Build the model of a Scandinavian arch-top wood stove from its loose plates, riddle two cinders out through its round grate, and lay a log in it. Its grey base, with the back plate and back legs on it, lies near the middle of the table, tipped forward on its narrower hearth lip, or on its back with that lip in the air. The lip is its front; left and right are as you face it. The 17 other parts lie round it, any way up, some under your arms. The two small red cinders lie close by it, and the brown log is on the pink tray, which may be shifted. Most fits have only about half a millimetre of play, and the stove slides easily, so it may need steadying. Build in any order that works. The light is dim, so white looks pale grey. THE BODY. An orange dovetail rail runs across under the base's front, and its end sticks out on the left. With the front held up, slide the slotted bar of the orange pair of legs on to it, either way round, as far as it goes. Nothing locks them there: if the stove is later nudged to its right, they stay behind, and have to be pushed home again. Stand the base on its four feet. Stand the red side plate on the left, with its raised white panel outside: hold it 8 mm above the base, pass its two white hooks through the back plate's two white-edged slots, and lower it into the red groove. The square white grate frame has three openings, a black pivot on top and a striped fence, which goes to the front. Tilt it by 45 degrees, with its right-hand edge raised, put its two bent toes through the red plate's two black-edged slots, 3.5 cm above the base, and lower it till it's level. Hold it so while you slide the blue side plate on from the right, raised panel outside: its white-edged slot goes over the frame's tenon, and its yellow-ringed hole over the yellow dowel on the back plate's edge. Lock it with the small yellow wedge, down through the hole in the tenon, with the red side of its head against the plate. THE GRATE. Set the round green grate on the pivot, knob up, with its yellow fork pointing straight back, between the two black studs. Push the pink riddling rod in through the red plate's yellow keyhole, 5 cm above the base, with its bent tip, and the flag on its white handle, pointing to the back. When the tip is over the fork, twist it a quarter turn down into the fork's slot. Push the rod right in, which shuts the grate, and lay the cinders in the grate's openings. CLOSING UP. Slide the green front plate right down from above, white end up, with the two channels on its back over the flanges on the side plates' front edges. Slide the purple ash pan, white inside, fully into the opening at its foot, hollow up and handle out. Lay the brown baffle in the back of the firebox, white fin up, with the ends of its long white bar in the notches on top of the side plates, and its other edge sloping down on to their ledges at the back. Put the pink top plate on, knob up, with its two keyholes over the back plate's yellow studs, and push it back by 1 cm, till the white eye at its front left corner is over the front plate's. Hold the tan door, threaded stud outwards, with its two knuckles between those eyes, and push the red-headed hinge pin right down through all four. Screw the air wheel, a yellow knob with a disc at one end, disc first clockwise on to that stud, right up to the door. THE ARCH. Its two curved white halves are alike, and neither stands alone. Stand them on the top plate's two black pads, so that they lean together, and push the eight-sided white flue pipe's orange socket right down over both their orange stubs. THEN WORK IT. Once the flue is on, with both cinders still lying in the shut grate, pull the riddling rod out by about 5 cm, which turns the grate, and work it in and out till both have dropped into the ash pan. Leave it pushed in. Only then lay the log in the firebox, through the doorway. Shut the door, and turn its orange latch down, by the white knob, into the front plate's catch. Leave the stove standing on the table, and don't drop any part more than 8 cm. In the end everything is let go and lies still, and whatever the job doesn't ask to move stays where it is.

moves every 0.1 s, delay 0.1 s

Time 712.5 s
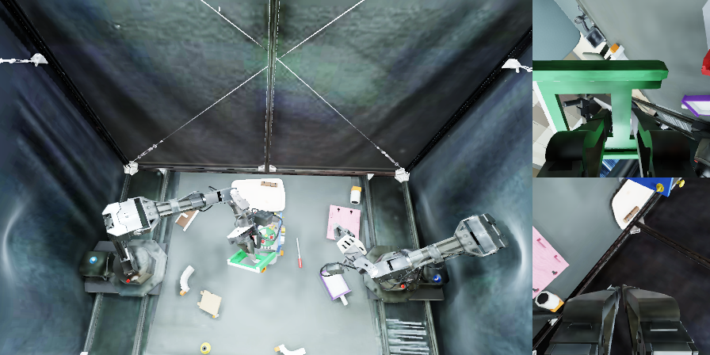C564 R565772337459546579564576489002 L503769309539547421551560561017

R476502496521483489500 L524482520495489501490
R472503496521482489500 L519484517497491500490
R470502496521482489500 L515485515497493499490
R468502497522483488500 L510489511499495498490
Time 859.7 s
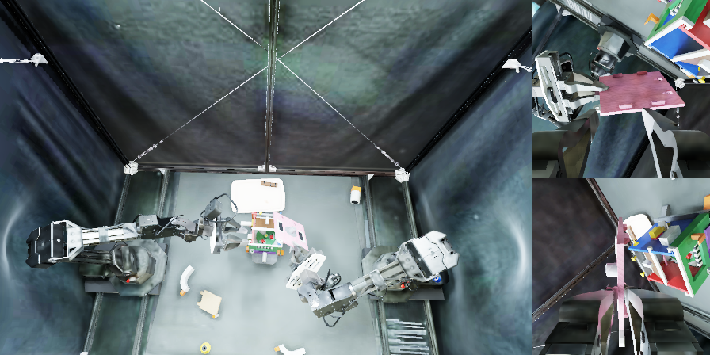C564 R530753318484549586549429550005 L494753322596529495490548587043

R478496486506480480495 L502495501
R480496487506480481495 L502496501
R481497487506480481495 L502496501
R484497488506482484495 L502496501
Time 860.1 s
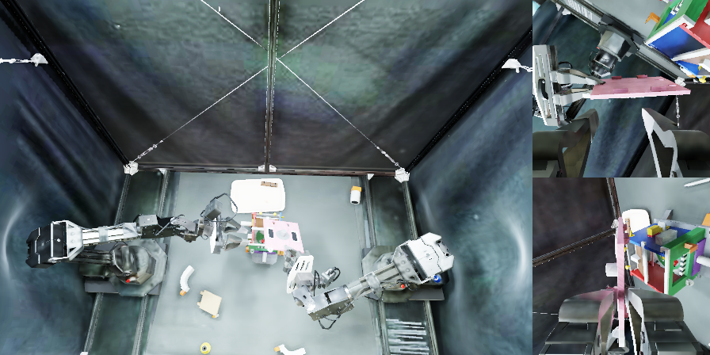C564 R524753316478549584518417553005 L494753322596529495490549587043

R486496489505484487495 L502496501
R482499488504488491495 L502496501
R477503485503491494495 L501497501
R480507487502494497495 L501497501
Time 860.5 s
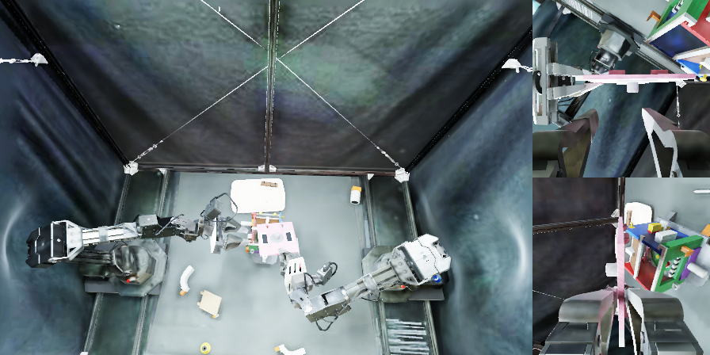C564 R518754314474549583497414550005 L494752322596528495490549587043

R486508489501495499495 L501498500
R492503493501496500495 L501498500
R495498494501496501495 L501498500
R496495494501497501495 L501498500
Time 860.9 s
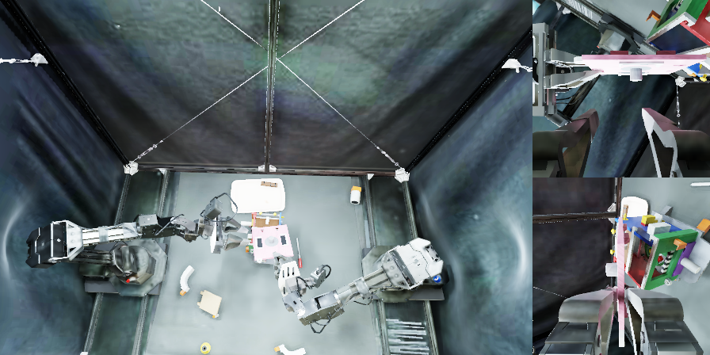C564 R515758312474549583495413550005 L494752322596528495490549587043

R497496494501497500495 L501498500
R497495494501497500495 L501498500
R497495495501497500495
R497495495501497500495
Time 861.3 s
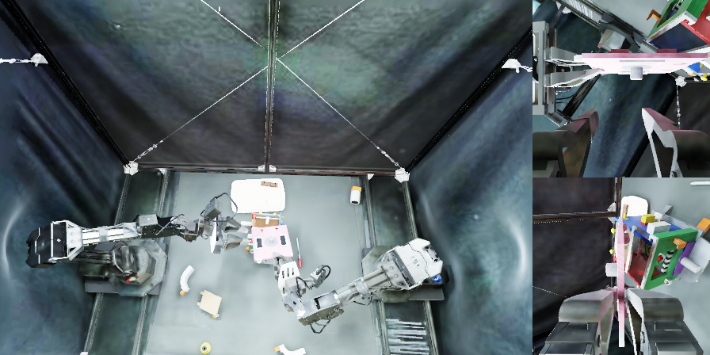C564 R515758312474549583494413549005 L494752322596528495490549587043

R497494495501497501495
R497495494501496500495
R497494495501497500495
R497494495501497500495
R497495494501496500495
R497494495500496500495
R497494494501496500495 L500501500
R497495494501497500495 L499505500499499502500
R498495495501497500495 L499507500
R497494495501497500495 L499506500
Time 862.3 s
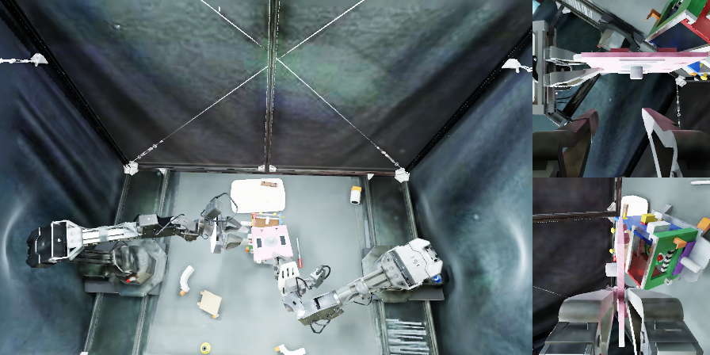C564 R515758312474549583495413549005 L494752323596528496489548587043

R497494495500497500495 L499504499
R497494495501497500495 L499503499
R497494495501497500495 L499504499
R497494494501496500495 L499504498
R497494495501497500495 L499503498
R497494495501497500495 L499503498
R497494495501497500495 L499504498
R497494494501496500495 L499504499
R497494495501496500495 L499504499
R497495495500497501495 L499503498
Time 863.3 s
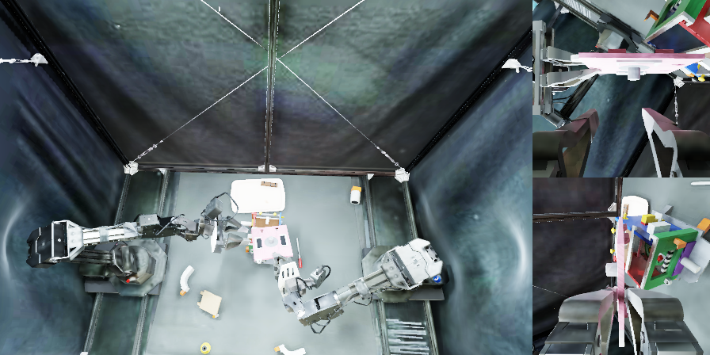C564 R515758312473549583494413549005 L494753323596529496489549587043

R498495496 L499503499
R498495497 L499503499
R498495496 L499503499
R498495497 L499503499
R498495497 L499503498
R498495497 L499502499
R498495496 L499502500
R498495497 L499503500
R499496499 L500503499
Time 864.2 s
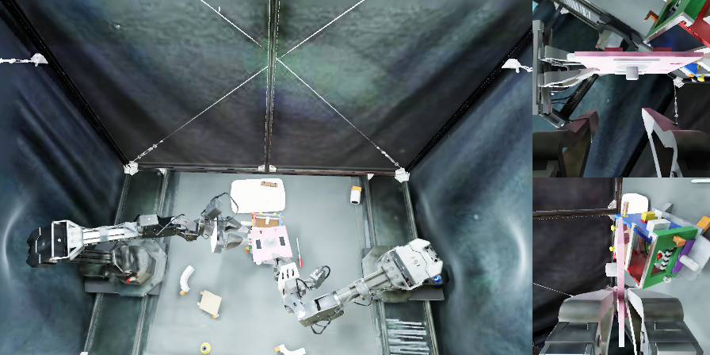C564 R514758311472549583493413549005 L494753323596529496489549587043

R500496499 L499502498
R500496500 L499503499
R500496500 L499502499
R500496500 L499502500
R500496500 L499502499
R500496500 L499502499
R500496500 L499502499
R500496500 L499503499
R500496500 L499502499
R500496500 L508509497500501501500
R500496500 L516515496501502500500
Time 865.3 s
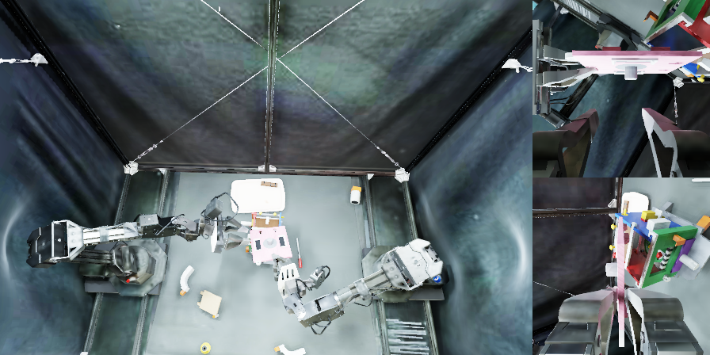C564 R514758311472548583493413549005 L494753323596529496488549587043

R500496500 L521518495
R500497500 L523517495
R500497500 L523516495
R500497500 L522514495498501498500
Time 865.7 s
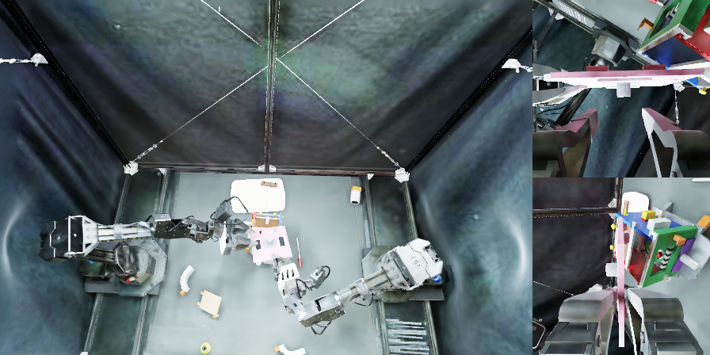C564 R514758311472548583493413549005 L502761323595530496489547588043

R500497500 L516507495498501498500
R500498500 L513504496
R500497500 L512502496
R500497500 L512501496
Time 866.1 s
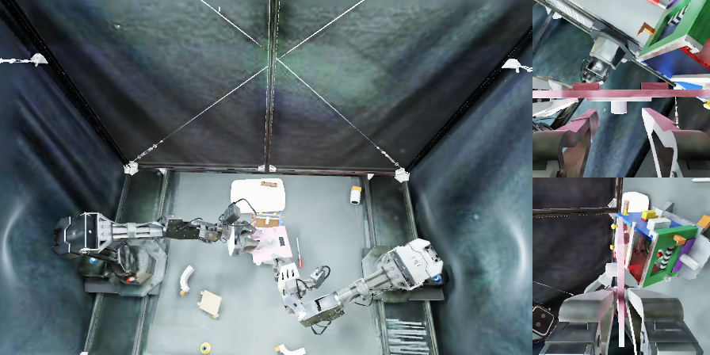C564 R514758311472548583493413549005 L507765323595530496489548587043

R500498500 L511500495
R500497500 L509499496
R500498500 L508498495
R500498500 L508499495
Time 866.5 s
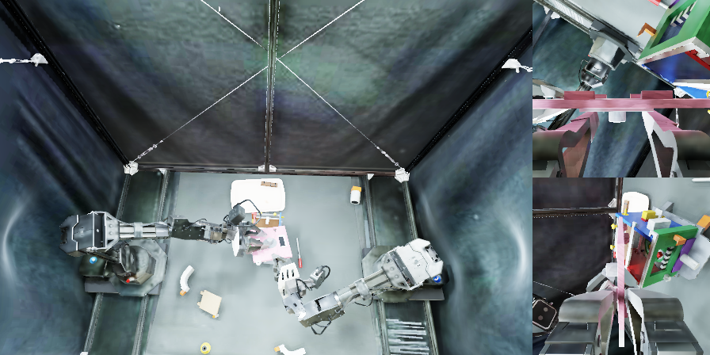C564 R514758311472548583493413549005 L510766323595530496489549587043

R500498500 L508498495
R500497500 L506497495
R500497500 L503497496
R500498500 L501496496
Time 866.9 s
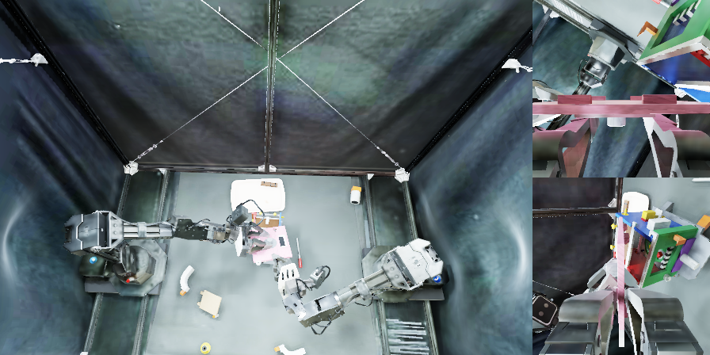C564 R514758311471548583493413549005 L512767323595530496489549587043

R500498500 L501496498
R500497500 L501496498
R500498501 L500497499
R500498501 L500497499
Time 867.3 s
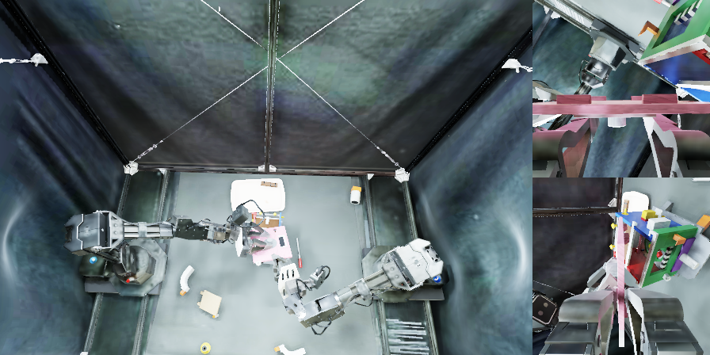C564 R514758310471548583493413549005 L512766323595529495489548587043

R500498501 L500497499
R500498502 L500497498
R500498502 L500496499
R500497501 L500497498
R500498501 L500497499
R500498501 L500496499
R500498501 L500497499
L500497499
L500497499
L500498499
L500498499
L500498499
L500498499
L500498499
L500498498
L499498499
hold
L499498499
L499498499
L500498498
L499498499
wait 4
L501499497
L502498495499500501500
L502498495
